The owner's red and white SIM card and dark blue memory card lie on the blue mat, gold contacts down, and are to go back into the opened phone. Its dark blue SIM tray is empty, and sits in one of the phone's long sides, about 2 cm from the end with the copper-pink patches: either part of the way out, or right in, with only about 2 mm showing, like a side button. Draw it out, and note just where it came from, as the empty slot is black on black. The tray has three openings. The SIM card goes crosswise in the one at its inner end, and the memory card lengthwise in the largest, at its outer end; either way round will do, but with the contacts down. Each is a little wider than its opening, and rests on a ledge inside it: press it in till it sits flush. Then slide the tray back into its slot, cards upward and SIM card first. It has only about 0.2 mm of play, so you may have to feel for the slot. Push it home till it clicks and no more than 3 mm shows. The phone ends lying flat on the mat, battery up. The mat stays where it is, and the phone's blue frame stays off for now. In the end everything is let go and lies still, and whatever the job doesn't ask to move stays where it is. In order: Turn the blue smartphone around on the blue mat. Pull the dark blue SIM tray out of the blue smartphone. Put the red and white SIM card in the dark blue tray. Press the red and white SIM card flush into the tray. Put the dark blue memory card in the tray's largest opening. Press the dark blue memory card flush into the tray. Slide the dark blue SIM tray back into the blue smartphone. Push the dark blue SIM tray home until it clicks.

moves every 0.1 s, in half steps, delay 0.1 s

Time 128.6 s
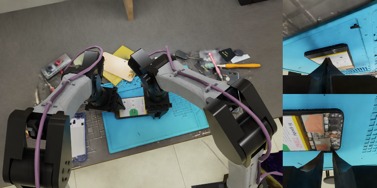C569 R513702306500600498599500511015 L486702312524597504520491598000

L485528490493502509500
L485528490493502509500
L487528490493500509500
L487528490493500509500
L487528490493500509500
L487528490493502509500
L487528490493502509500
L487528490493502509500
L487528490493500509500
L487528490493500509500
L485528490493500509500
R500500502500500500514 L488510496499502508490
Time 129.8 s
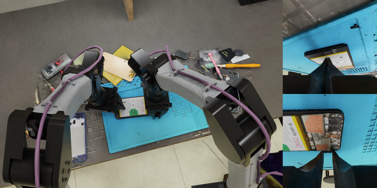C569 R513702306500600498599500511015 L486702312524597504520491598000

R500500500500500500509 L492490501503500505500
R495492503504500503500 L493478505508500503500
R491484505505500505500 L495466507510500502500
R493476507509500507500 L496452512514500500500
R490468511511500508500 L498438514519500497500
